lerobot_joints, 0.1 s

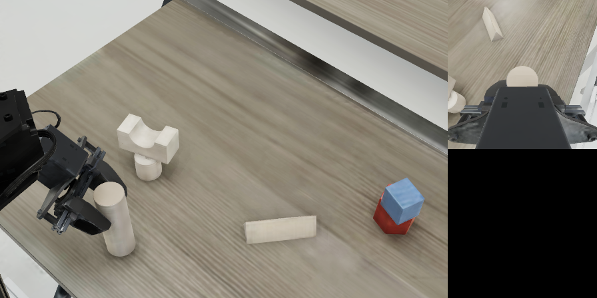R joints 67 17 22 -35 86 141, 177 187 69, 34 -64 -69, -88 -48 2, 29. Camera -9 -154 595, 47 45 -76, 69 -72 0
{"j1.pos": 66.7, "j2.pos": 16.9, "j3.pos": 21.6, "j4.pos": -34.6, "j5.pos": 86.4, "j6.pos": 141.3, "grip.pos": 56}

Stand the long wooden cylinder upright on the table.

{"j1.pos": 66.2, "j2.pos": 17.3, "j3.pos": 22.0, "j4.pos": -34.8, "j5.pos": 85.0, "j6.pos": 141.8, "grip.pos": 49}
